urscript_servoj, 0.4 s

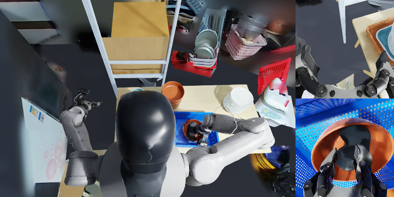R joints -141 26 92 -103 -134 -14 -25, 247 -401 51, -5 16 -98, 28 95 14, 36. L joints 83 -85 -116 -118 61 -34 -70, 457 339 253, 78 -23 -58, -28 -96 -1, 121. Camera -43 -7 1246, 45 -3 -89, -3 -100 2
servoj([-2.4581, 0.4481, 1.6085, -1.7999, -2.3459, -0.2460, -0.4405]) # right
rq_move(179) # right
servoj([1.4423, -1.4765, -2.0277, -2.0528, 1.0618, -0.5971, -1.2250]) # left
rq_move(0) # left

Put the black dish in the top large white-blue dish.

servoj([-2.6244, 0.4829, 1.7020, -1.7335, -2.3186, -0.2137, -0.3961]) # right
